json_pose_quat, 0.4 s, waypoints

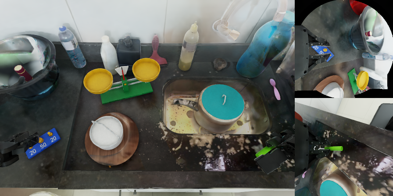R 314 -317 5, 16 -28 -95, 87 49 1, 18. L 345 571 74, 64 -3 -77, -4 -100 0, 32. Camera 140 162 691, 50 -1 -87, -1 -100 0
{"right": {"position": [0.314, -0.317, 0.005], "rotation": [0.140, 0.501, 0.850, -0.080], "gripper": 0.018}, "left": {"position": [0.345, 0.571, 0.074], "rotation": [0.006, 0.940, -0.022, 0.341], "gripper": 0.032}}

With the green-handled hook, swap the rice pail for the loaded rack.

{"right": {"position": [0.314, -0.316, 0.001], "rotation": [0.137, 0.502, 0.850, -0.079], "gripper": 0.034}, "left": {"rotation": [0.006, 0.940, -0.021, 0.341]}}
